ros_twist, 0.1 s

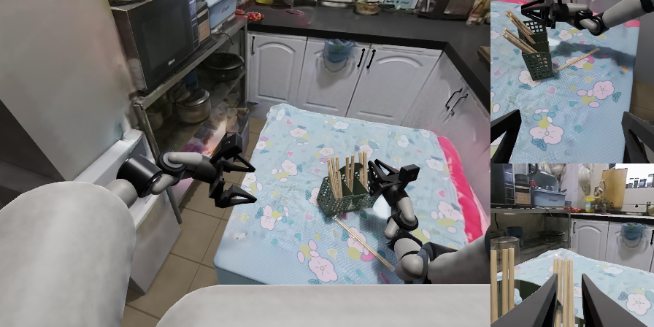R 592 -348 186, 94 26 20, 26 -96 3, 21. L 432 42 282, 0 -89 -45, -100 0 -1, 89. Base. Camera 64 58 725, 70 0 -71, 0 -100 0

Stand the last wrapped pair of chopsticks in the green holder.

right_twist: {linear: {x: 0.018, y: -0.006, z: 0.049}, angular: {x: -0.06, y: -0.11, z: 0.02}}
right_gripper: {position: 0.021}
left_twist: {linear: {x: 0.000, y: 0.000, z: 0.000}, angular: {x: 0.00, y: 0.00, z: 0.00}}
left_gripper: {position: 0.089}
cmd_vel: {linear: {x: 0.000, y: 0.000}, angular: {z: 0.00}}
